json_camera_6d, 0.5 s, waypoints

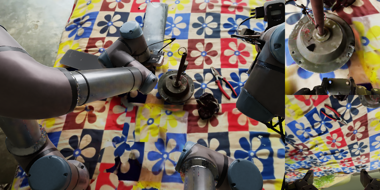R 372 -161 603, 37 -24 90, -86 -46 23, 87. L 45 -66 934, 29 53 80, -37 83 -42, 42. Camera 873, 2 -45 -89
{"right": {"position": [0.372, -0.161, 0.603], "rotation": [-0.356, 0.855, 0.376, -0.860, -0.458, 0.227], "gripper": 0.087}, "left": {"position": [0.045, -0.066, 0.934], "rotation": [0.885, 0.172, -0.432, -0.367, 0.829, -0.421], "gripper": 0.042}}

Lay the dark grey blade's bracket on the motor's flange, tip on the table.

{"right": {"position": [0.372, -0.161, 0.603], "rotation": [-0.356, 0.856, 0.375, -0.860, -0.457, 0.228], "gripper": 0.087}, "left": {"position": [0.069, -0.063, 0.936], "rotation": [0.946, -0.133, -0.294, -0.015, 0.893, -0.451], "gripper": 0.002}}
